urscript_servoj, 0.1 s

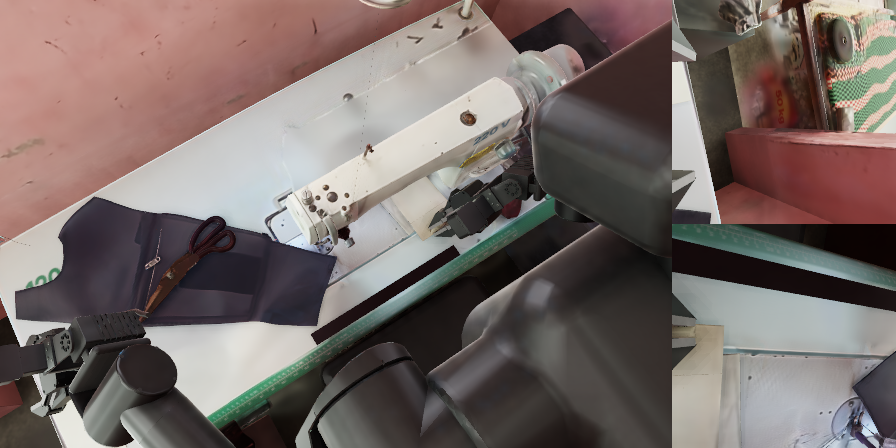R joints 11 -45 48 -121 28 32 40, 213 -80 19, 15 48 -86, 98 7 21, 9. L joints 14 27 22 -98 65 19 69, 324 643 136, 16 77 -61, 98 -21 0, 79. Camera 83 240 939, 25 -15 -96, -53 -85 0
servoj([0.1844, -0.7818, 0.8371, -2.1105, 0.4960, 0.5611, 0.6968]) # right
rq_move(233) # right
servoj([0.2424, 0.4746, 0.3904, -1.7097, 1.1418, 0.3303, 1.2042]) # left
rq_move(66) # left

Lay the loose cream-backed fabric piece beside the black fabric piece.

servoj([0.2074, -0.8181, 0.8244, -2.2259, 0.5062, 0.6326, 0.7305]) # right
rq_move(255) # right
servoj([0.4240, 0.4714, 0.4061, -1.8972, 1.1543, 0.3570, 1.1200]) # left
rq_move(77) # left
